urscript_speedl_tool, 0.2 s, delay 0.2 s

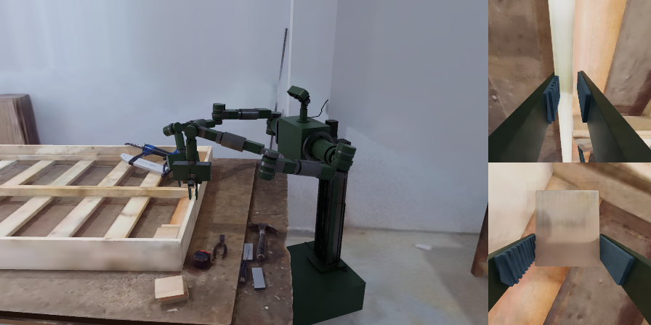R -282 722 1678, 18 90 -38, -91 1 -41, 70. L -215 669 1416, -1 100 1, -100 -1 2, 19. Camera 788, 0 34 94, 100 0 0

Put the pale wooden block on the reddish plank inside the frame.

speedl(in_tool([-0.005, -0.001, 0.015, 0.00, 0.00, 0.00]), a=5) # right
rq_move(169) # right
speedl(in_tool([0.000, 0.000, 0.000, 0.00, 0.00, 0.00]), a=5) # left
rq_move(255) # left
